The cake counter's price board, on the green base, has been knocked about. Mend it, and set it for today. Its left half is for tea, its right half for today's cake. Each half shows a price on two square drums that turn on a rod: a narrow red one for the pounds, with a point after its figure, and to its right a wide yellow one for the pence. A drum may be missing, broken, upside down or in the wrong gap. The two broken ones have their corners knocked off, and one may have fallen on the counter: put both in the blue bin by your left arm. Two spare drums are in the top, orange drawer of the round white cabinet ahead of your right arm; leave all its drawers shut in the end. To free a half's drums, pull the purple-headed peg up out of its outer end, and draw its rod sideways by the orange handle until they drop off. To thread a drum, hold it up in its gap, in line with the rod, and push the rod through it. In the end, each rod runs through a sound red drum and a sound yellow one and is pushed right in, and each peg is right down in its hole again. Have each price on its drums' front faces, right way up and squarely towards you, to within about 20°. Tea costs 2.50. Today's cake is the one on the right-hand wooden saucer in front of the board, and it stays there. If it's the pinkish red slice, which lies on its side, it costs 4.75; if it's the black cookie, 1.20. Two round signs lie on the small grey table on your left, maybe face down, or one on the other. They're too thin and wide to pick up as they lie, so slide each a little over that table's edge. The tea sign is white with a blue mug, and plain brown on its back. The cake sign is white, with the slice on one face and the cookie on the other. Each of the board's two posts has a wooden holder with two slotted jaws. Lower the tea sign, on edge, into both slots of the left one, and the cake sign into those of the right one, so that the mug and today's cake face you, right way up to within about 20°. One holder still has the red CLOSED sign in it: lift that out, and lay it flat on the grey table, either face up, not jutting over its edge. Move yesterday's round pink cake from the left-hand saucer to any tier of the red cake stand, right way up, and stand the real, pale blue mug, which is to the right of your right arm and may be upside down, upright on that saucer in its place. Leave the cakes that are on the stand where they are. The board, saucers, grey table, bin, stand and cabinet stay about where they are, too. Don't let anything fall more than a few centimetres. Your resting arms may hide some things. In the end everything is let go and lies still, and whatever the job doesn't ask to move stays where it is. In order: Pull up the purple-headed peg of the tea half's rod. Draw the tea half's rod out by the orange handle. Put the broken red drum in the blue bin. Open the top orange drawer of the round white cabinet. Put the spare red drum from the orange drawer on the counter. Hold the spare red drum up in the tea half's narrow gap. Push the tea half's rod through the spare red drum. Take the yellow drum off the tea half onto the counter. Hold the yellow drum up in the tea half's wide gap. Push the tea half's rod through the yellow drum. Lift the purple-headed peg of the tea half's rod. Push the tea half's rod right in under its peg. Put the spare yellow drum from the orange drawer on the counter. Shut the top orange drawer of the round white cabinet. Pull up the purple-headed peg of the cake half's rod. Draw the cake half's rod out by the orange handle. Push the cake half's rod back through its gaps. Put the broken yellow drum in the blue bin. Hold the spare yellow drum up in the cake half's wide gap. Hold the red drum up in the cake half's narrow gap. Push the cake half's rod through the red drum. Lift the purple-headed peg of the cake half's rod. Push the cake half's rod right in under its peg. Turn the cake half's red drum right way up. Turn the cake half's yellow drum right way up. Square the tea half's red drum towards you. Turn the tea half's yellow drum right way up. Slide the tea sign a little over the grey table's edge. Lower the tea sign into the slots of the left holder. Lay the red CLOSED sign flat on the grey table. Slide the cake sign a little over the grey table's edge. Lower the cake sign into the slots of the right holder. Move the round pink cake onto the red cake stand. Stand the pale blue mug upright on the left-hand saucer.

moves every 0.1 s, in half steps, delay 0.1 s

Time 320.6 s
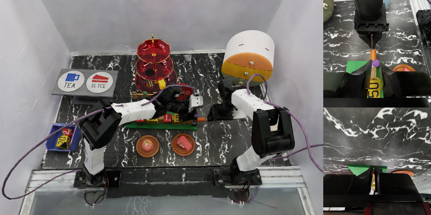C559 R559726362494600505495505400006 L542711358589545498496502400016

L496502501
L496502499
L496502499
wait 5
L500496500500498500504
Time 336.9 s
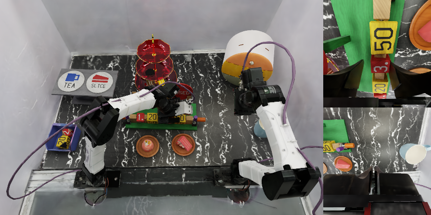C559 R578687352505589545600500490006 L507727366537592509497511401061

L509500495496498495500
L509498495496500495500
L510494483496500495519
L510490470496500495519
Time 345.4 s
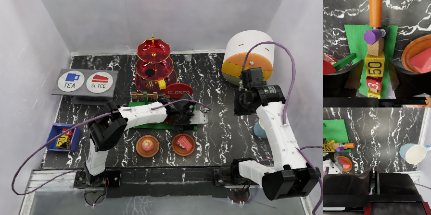C559 R578687352505589545600500490006 L523726363540587530498533406060

L503502497498504499488
L503502497498502499488
L501502498498500501488
L501502498500500500488
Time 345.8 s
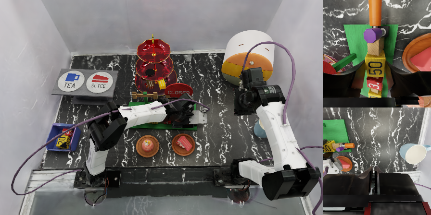C559 R578687352505589545600500490006 L523726363540587529497533406042

L501502496498500501488
L501502496498500501494
L501502496498500501494
L501502496482500501494
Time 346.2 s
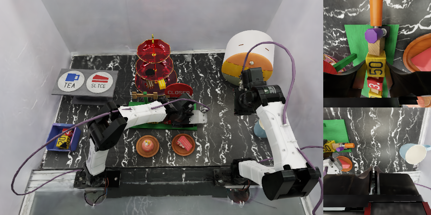C559 R578687352505589545600500490006 L523726363540587529497533406042

L501502496465500502504
L500502494451500502500
L495502491442500502500
L495502491459498502500
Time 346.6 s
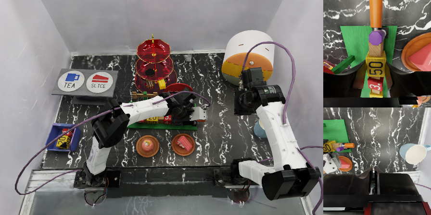C559 R578687352505589545600500490006 L524726363540591512496515401042

L496502493473498501500
L496502495488498501500
L494502495492498502500
L494502495494498502534
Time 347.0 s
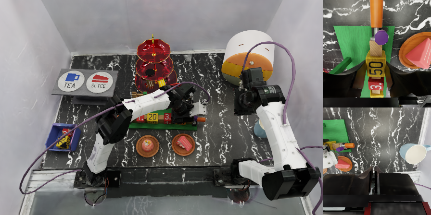C559 R578687352505589545600500490006 L524726363540592505497507400042

L494502495494498502534
L495500497494498502527
L496494501
L501488504
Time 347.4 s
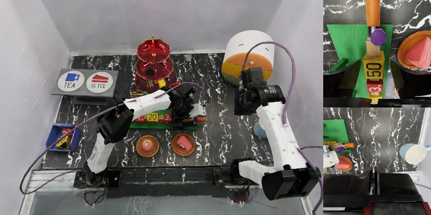C559 R578687352505589545600500490006 L523728362538593501496503400076

L504486505
L505490503
L502462501
L502434499
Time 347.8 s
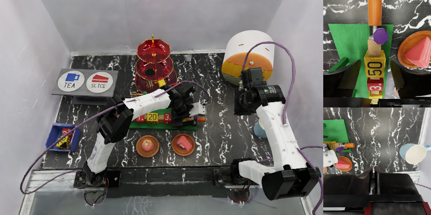C559 R578687352505589545600500490006 L523727362538592502497503400076

L501408498
L498396494
L490424488
L487452485
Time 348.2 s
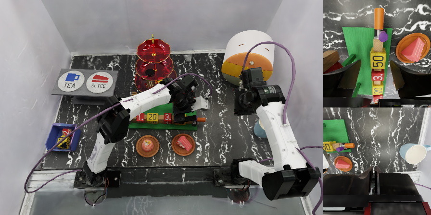C559 R578687352505589545600500490006 L525714364540592503498504400076

L485478484
L488482487
L493480492
L496480495
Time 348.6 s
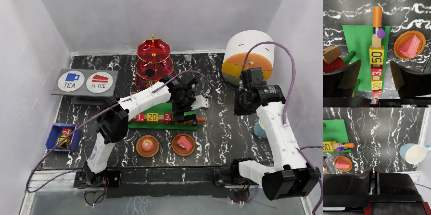C559 R578687352505589545600500490006 L524714362538593501498502400076

L499480496
L499482496
L499488496
hold
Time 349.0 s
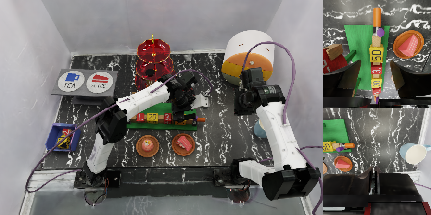C559 R578687352505589545600500490006 L523710362540592503498504400076

L499508496
L498514499
L498512501
L498510501
